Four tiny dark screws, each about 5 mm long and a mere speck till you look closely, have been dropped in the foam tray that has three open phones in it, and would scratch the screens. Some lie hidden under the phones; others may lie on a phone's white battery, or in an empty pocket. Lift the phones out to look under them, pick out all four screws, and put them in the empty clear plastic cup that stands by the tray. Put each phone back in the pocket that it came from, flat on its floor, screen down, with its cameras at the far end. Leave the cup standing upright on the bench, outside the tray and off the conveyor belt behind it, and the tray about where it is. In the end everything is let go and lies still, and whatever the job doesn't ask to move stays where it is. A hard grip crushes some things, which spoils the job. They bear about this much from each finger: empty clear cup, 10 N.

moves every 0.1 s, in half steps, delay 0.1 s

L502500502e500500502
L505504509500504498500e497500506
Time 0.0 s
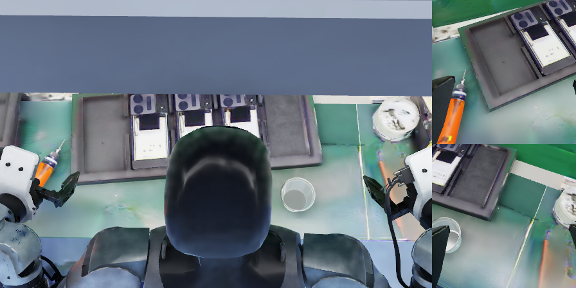C570 R568710314467560573592502539082e570706250 L433712317532558575592499462082e433711256

L512508519498508498500e493500513
L519512530498516496500e490498521
L527516539496520496500e485496527
L534522545494522495500e485496531
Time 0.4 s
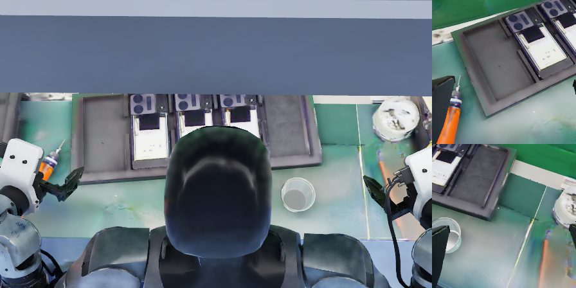C570 R568710314467560573592502539082e570706250 L435714321536558573590497457082e432711259

L544528550494524495500e483494537
L550534551492524495500e484492539
L554538551490526495500e484490543
L556542551488524499500e482486547
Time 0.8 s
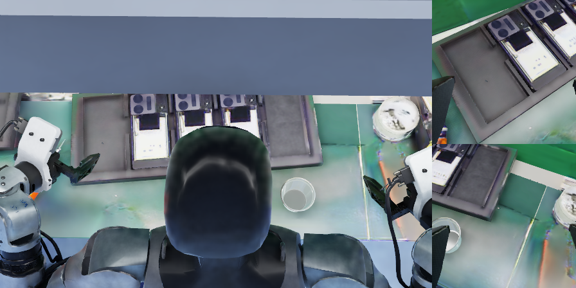C570 R568710314467560573592502539082e570706250 L442719329547560565584493446082e429710265

L554548547486522501500e484484547
L552552541484518503500e486480545
L545558534482514504500e486478543
L537560530481510506500e488476541
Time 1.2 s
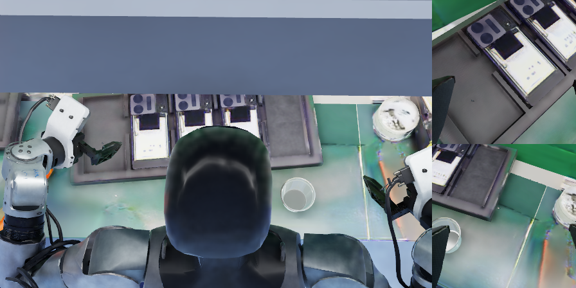C570 R568710313467560573592502539082e570706250 L450727337553566553577489437082e426707273

L526564522481506510500e490476539
L514564517481500512500e491474535
L499564512482496516500e491472531
L487562509484492519500e493472528
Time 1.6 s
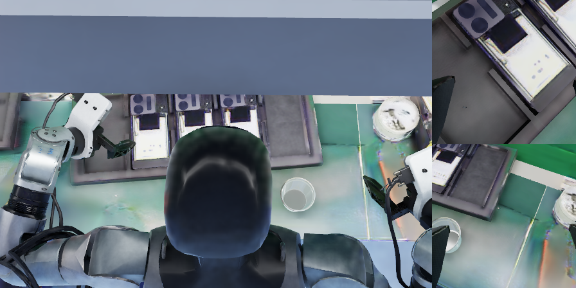C570 R568710313467560573592502539082e570706250 L453739341548576543576488437082e424703280

L475556506486490521500e494474526
L468548503486486521500e496474522
L462540502488486521500e496476520
L460532502492486519500e497478516
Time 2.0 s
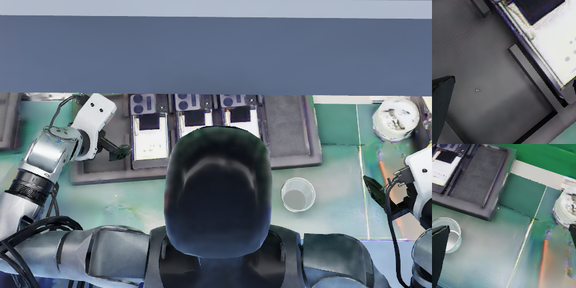C570 R568710313467560573592502539082e570706250 L449749341535586538582492443082e423698284

L462524502494488518500e497482510
L470514503497490512500e497486508
L479504506501494508500e499490506
L489496509504496504500e498494502
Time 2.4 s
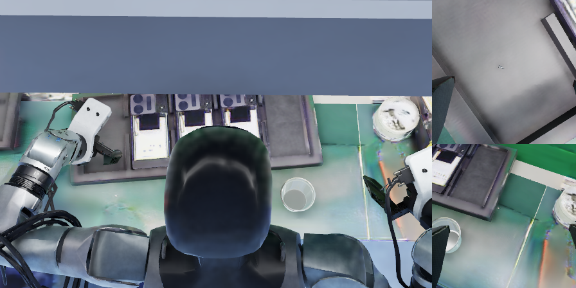C570 R568710313467560573592502539082e570706250 L442755340523591535586498448082e423696286

L497490512
L499488510
L501488512
L501488512
